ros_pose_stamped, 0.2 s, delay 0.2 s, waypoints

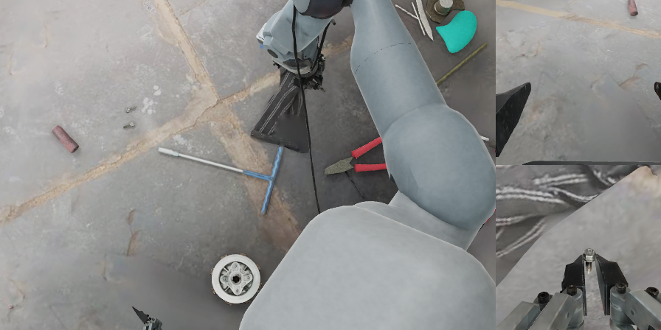R 291 -494 49, -26 -19 -95, 3 -98 19, 11. L 304 211 234, 81 -12 -58, -14 -99 1, 101. Camera 109 41 1453, 14 -19 -97, -81 -59 0
right_pose: {position: {x: 0.2906, y: -0.4941, z: 0.0492}, orientation: {x: 0.987, y: 0.002, z: -0.130, w: 0.096}}
right_gripper: {position: 0.0111}
left_pose: {position: {x: 0.3038, y: 0.2113, z: 0.2344}, orientation: {x: 0.886, y: -0.062, z: 0.458, w: 0.038}}
left_gripper: {position: 0.1014}

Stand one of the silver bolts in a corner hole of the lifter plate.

right_pose: {position: {x: 0.2805, y: -0.4737, z: 0.0783}, orientation: {x: 0.990, y: 0.043, z: -0.127, w: 0.045}}
right_gripper: {position: 0.0000}
